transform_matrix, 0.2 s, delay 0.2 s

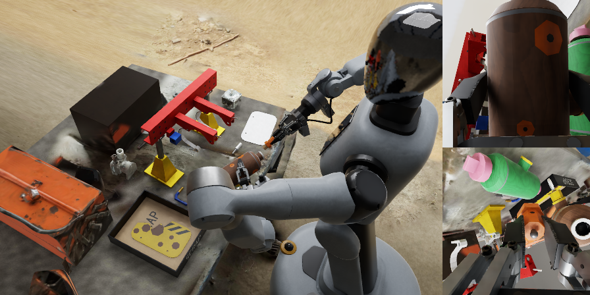R 323 -119 179, 40 73 -56, -64 66 41, 20. L 356 58 191, 57 -80 -20, -35 -1 -94, 76. Camera 40 778 1189, 32 -58 -75, -87 -49 1
right matrix: -0.661 -0.636 0.398 0.323 -0.192 0.656 0.729 -0.119 -0.725 0.406 -0.556 0.179; gripper: 0.020
left matrix: -0.746 -0.349 0.567 0.356 -0.601 -0.013 -0.799 0.058 0.287 -0.937 -0.200 0.191; gripper: 0.076

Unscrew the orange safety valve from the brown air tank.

right matrix: -0.921 -0.273 0.278 0.369 -0.110 0.867 0.486 -0.143 -0.374 0.417 -0.829 0.143; gripper: 0.000
left matrix: -0.748 -0.348 0.565 0.356 -0.599 -0.013 -0.801 0.057 0.286 -0.937 -0.199 0.191; gripper: 0.035
